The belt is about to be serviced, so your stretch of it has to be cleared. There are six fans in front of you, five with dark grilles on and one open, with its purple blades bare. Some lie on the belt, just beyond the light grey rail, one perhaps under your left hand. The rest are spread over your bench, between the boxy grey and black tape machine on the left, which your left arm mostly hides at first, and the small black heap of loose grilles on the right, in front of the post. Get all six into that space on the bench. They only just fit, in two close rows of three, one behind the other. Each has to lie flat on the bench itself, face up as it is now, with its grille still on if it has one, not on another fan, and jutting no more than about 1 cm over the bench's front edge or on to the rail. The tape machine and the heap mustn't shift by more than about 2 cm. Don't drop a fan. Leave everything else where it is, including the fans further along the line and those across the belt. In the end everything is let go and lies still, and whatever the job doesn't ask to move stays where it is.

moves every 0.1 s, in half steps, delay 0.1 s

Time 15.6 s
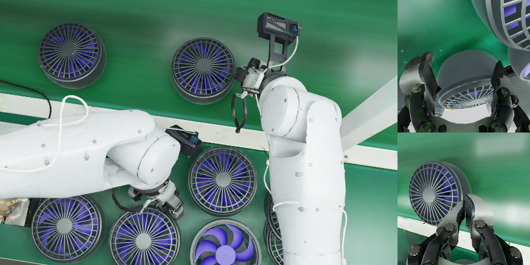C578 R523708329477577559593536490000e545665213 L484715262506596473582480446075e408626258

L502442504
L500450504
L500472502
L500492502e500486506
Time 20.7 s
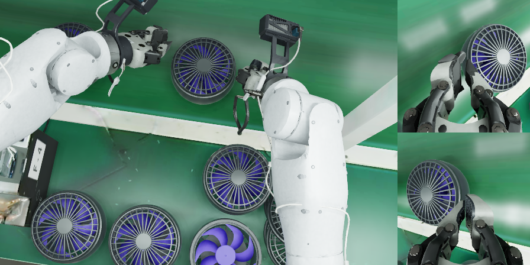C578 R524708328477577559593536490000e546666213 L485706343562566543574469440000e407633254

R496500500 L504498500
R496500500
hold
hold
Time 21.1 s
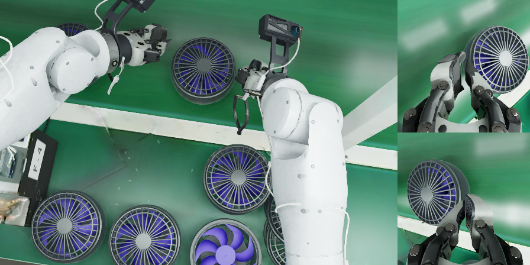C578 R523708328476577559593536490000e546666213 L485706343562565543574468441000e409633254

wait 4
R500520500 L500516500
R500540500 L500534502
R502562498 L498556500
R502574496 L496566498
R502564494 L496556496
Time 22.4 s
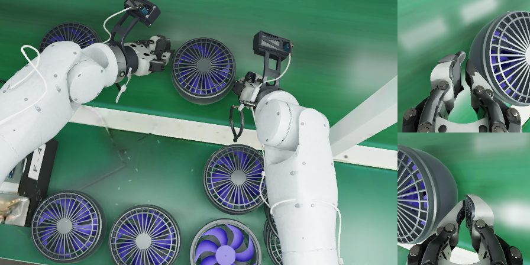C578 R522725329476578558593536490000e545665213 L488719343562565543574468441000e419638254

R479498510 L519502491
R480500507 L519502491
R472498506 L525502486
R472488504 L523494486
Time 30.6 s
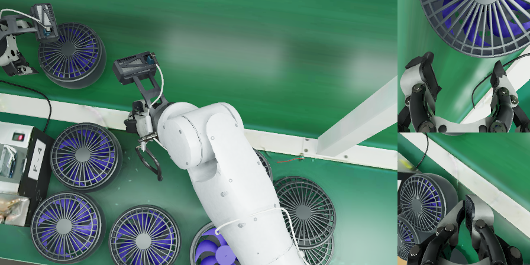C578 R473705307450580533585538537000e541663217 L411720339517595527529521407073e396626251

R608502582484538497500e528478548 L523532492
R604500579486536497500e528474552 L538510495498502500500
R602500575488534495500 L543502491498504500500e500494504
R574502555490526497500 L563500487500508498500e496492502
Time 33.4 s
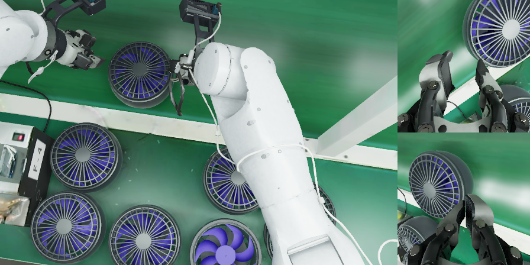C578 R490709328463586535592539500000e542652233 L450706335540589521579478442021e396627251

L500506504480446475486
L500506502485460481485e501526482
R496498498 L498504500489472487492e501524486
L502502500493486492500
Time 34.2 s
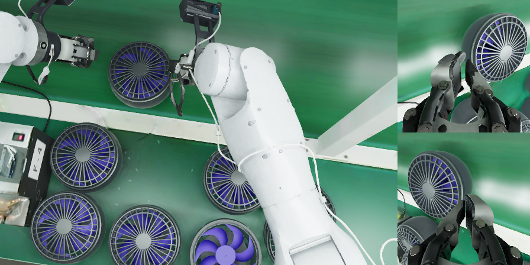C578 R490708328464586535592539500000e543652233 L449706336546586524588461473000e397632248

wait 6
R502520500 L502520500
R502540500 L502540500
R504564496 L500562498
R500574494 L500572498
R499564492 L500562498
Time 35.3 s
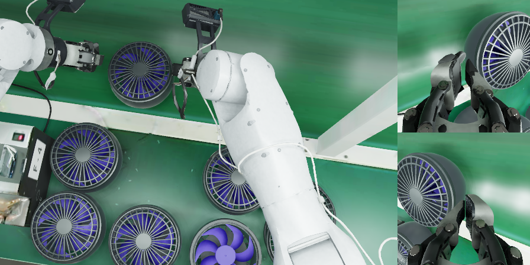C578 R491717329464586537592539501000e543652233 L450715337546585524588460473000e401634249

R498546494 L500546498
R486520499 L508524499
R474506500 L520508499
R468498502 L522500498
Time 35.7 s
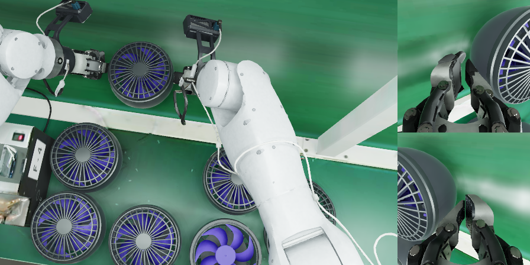C578 R491725329464586536592538500000e541650234 L452722336546586523588460474000e406637250

R472500502 L520500497
R476500500 L518502497
R472498498 L524500494
R472488496 L524492494
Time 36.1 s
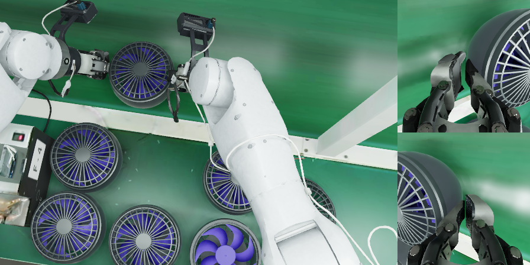C578 R489725330466587536593537499000e538648236 L453723336544586524589461475000e406637250

R471480494 L524484494
R470466496502496504500 L522472496502504496500
R474458498502496504500e514506497 L524460498502504494500
R474454496502496504500e518506499 L526454500502504494500
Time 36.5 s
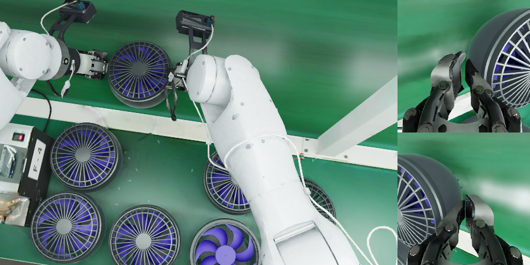C578 R488721330466587536593537498000e539648236 L452720335543587524589463475000e403636249

R478452498502494502500 L530452500502504494500
R476464498502494504500 L528464502502504494500
R476482496500496506500 L526478502504504494500e504506498
R476490496500496506500 L526486500502504496500e506508498
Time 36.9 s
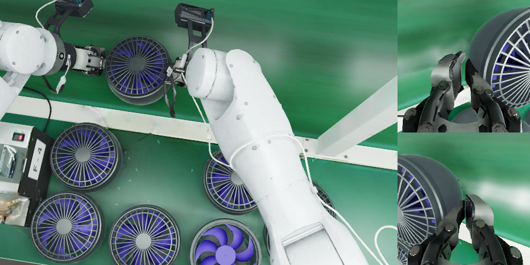C578 R488717330467587536593536499000e541649236 L453715335543587524589462475000e401635249

R475492494 L528492498
R477492494 L528492500502502494500
R475492494 L526492500502502494500
R476490496 L526490498502504496500
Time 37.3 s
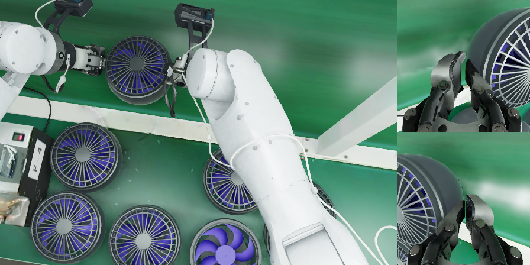C578 R488717330466587536593537499000e542649236 L453715336543587524589462475000e401636248

R476490496 L526490498502504496500
R476490496 L526490498502504496500
R476490496 L526492498502504496500
R476490496 L526492498502504494500
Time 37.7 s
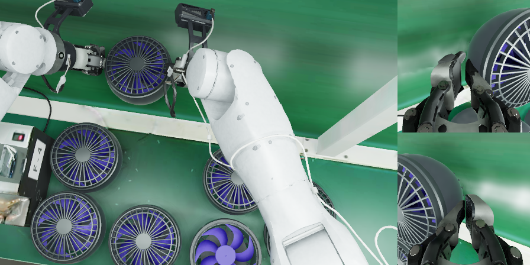C578 R488717330466587536593537499000e542649236 L453715336543587524589462475000e401636248

R476490496 L526492498502504494500
R476490496 L526490498502504496500
R476490496 L526490500
R476490496 L526490500502504496500
R490490473 L538490477502504494500
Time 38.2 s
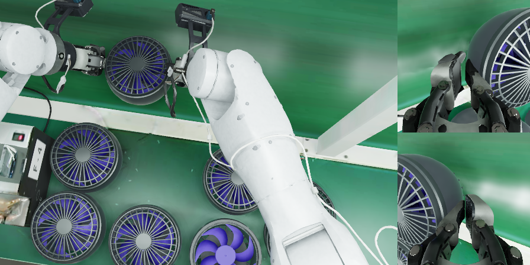C578 R488717330466587536593537499000e542650235 L453715335543587524589462475000e401636247

R504490452 L553490456502504494500
R519496428 L563494433500504494500
R526500420 L569496423500504496500
R528504416 L570498419500506496500
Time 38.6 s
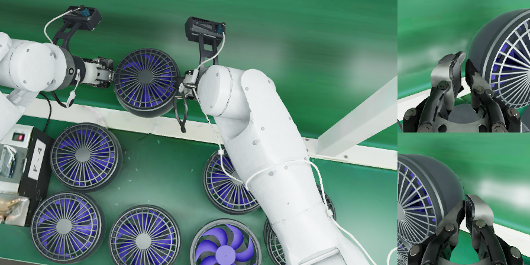C578 R494716321466587536593537499000e549658227 L459715327543587525590463476000e396638243

R528508416 L570502419502506494500
R517512433 L557506436502506494500
R506514447 L546510448500506496500
R496518470 L530514474e509520485
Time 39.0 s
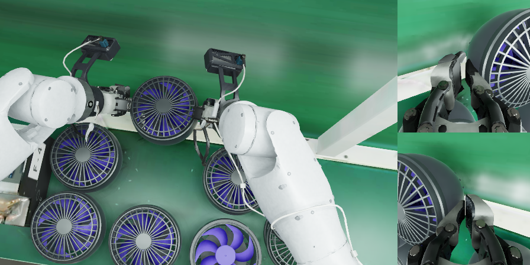C578 R502718308466587536593537499000e559665215 L467717314544587525589462475000e393641236

R489522485 L521520486e513520491
R501514490 L506512496
R511504489 L490504497
R511484491 L490484497
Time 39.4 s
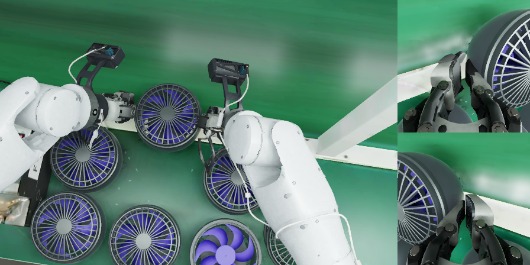C578 R503721305464586536592539501000e561666212 L469719312546585524588460473000e393643235

R508468495 L488468501
R502450500 L496448504
R502440502 L496436506
R502440502 L499438508502500500514
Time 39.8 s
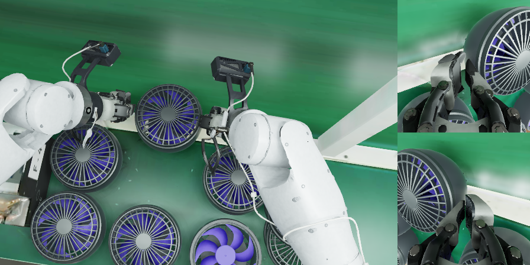C578 R504712304463586535592539500000e563666211 L468711311546586523588460474000e391641235

R502448498 L501446510502500502506
R508466477504500498500 L514466523501498510510
R513480461506500498500 L529478536501498518506
R519492430506498498500 L556488556500500528529
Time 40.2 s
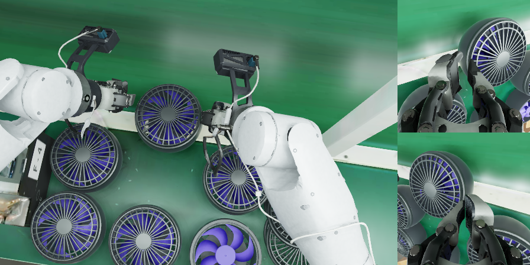C578 R505704302464585538592539501000e566666210 L469704314541588523590465475009e393638239

R524490414508498497500 L573492571501498536525
R520494422508500497500 L586492578501498538537e647480589
R518496441506500500500 L586498574501496538524e664466576
R511500465 L568500555500496528524
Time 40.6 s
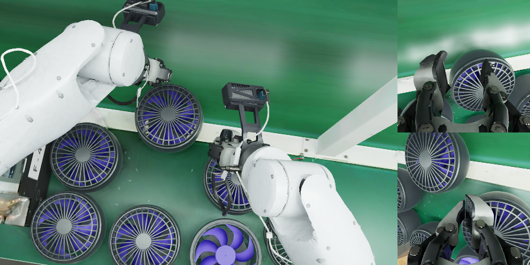C578 R509702287465583543593537504000e573668198 L485705329514596523597491478054e417635255

R507502483 L547498543502498522513
R504502494 L516500525501498512507
Re508496501 L505496510
L492498505
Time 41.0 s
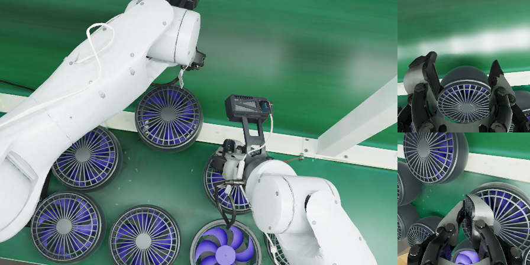C578 R510702285464583543593538504000e575668194 L491705333505597523598500478066e434630260

L496498502
L496498502
L496500504
L496500502
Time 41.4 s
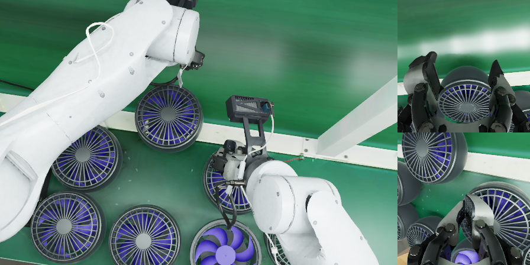C578 R510702285465583543593537504000e576668194 L491705334505597523598500478066e434630261

hold
hold
hold
hold
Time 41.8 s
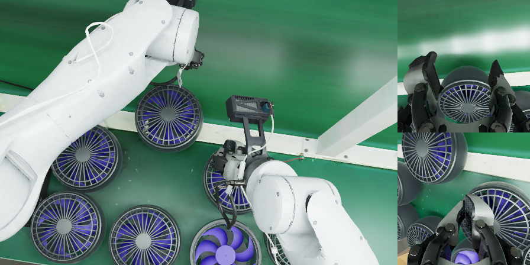C578 R510702285465583543593537504000e577667193 L491705334505597523598500478066e435631260

R528498494506500496514 L498528500
R555498486511500491513 L498556500
R596502473517502485534 L502582494
R620504465523502480526 L504590494
R635506458524502478540 L501574488
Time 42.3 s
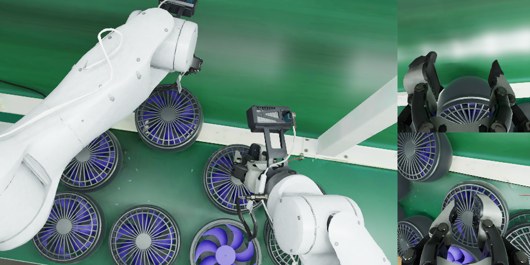C578 R523701283471580552595530507028e584664185 L490716335505597524598501478066e439633259

R639508454522502478529 L499554482
R641508454520502476540 L502526474
R639508452520502476529e546420392 L501508462
R631508454520502478540e529420400 L500498452500508500500
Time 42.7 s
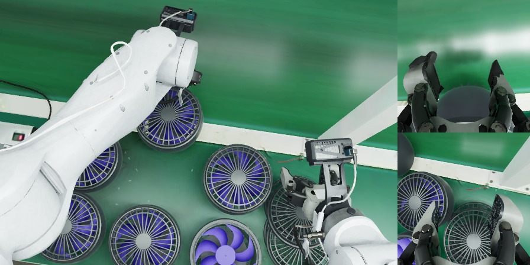C578 R551700277483571568598514511078e598652164 L490725331505597523598500479066e441636256

R627510455519502481527 L500498444500512500500
R596510463511502485525 L503500432498514498500
R572514469505502488513 L503500426498514500500
R535508483504500494507 L502500424498514500500e450528470
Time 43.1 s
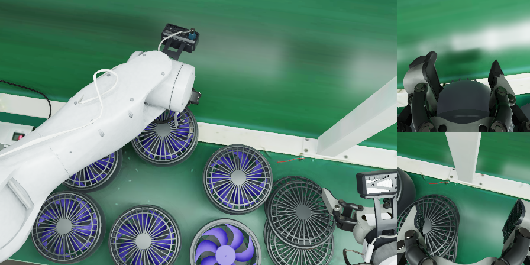C578 R572699271491563577599501511117e602639149 L490724320506597523596500472066e428641253

R515510491 L502498424500514500500e454528469
R504506496 L503500430498510498500
R504504498 L501502436498510498500
R504504498 L504488472498506500500
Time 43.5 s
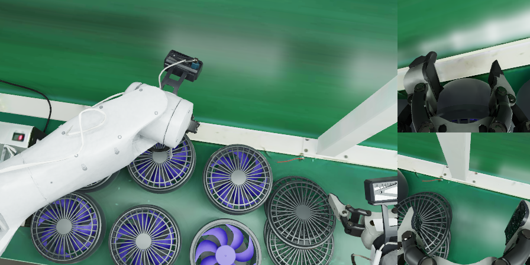C578 R575700270492562578599499511120e602637147 L490723306508597523593500464066e420644249

R504504498 L508478503
R502502498 L509444513
L506418506
L504418506
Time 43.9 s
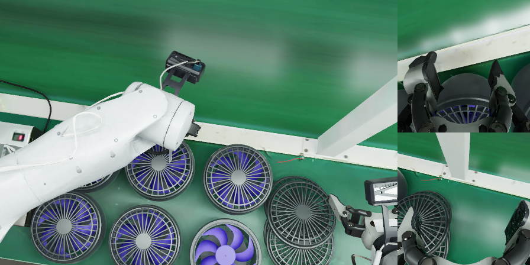C578 R575700269492562578599499511120e602637147 L491716305508597521593501462066e418643250

L502430506
L502460502
L502486502
hold
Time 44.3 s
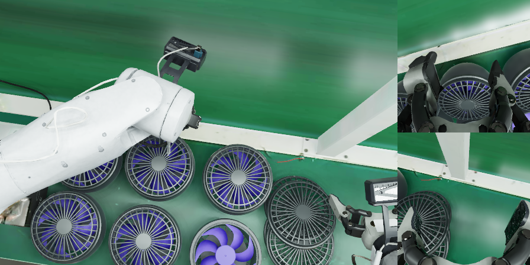C578 R575700269492562578599499511120e602637147 L491705306508597522593501462066e415638253

hold
L482488499502502498511
L464476503504504498511
L438458509508506495526
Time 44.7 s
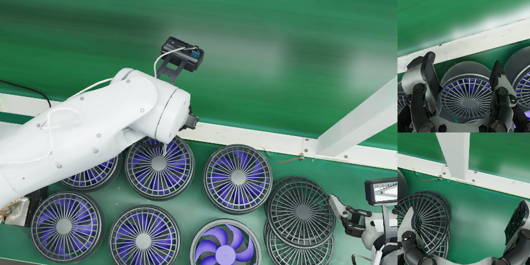C578 R575700269492562578599499511120e602637147 L489703306509597523592501461073e412637252

L422448508508510495520
L417446510508508495529e410458479
L420448508508508495519e416454476
L438458509508506497519
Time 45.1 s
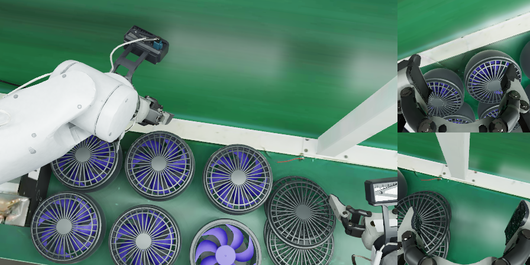C578 R575700269492562578599499511120e602637147 L472692307514595527589500454110e396631248

L458470507506504498510
L482484501504502498506
L494496500
hold
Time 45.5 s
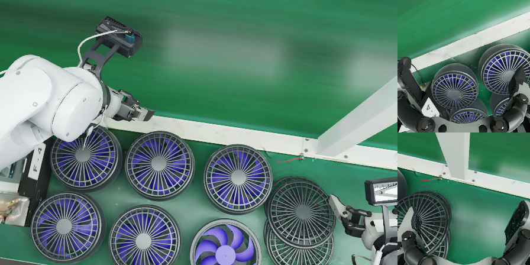C578 R575700269492562578599499511120e602637147 L466688308516594530589500453119e389628245

hold
hold
hold
hold
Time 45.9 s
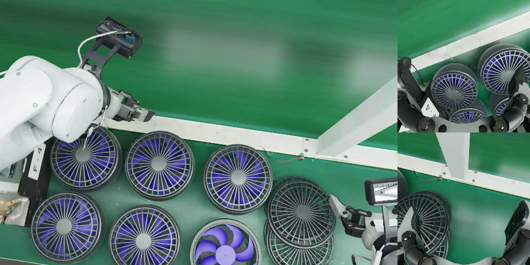C578 R575700269492562578599499511120e602637147 L467688308516594530589500453119e389628245

hold
hold
hold
hold
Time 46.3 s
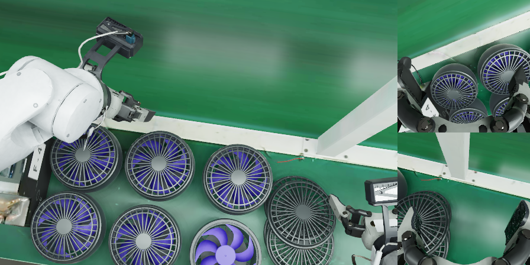C578 R575700269492562578599499511120e602637147 L467688308516594530588500453119e389628245

hold
hold
hold
hold
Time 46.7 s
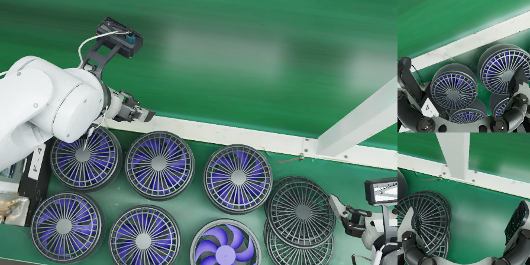C578 R575700269492562578599499511120e602637147 L467688308516594530588500453119e389628245

done
